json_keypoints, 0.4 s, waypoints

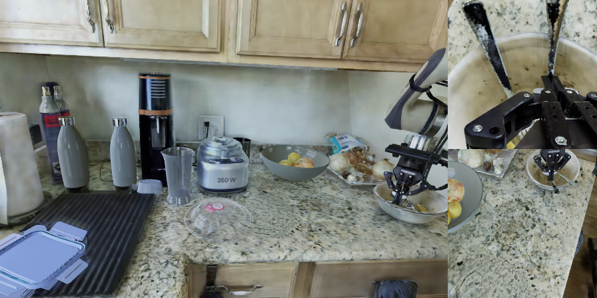R 510 -166 59, -8 28 -96, 97 23 -1, 7. Camera 91 653 451, 87 -37 -32, -38 -92 4
{"arm": {"points": [519.2, -199.6, 173.8, 497.1, -168.9, 59.1, 523.2, -162.8, 58.8]}}

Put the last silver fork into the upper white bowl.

{"arm": {"points": [522.0, -206.8, 174.8, 495.7, -179.1, 59.4, 532.8, -170.5, 59.3]}}
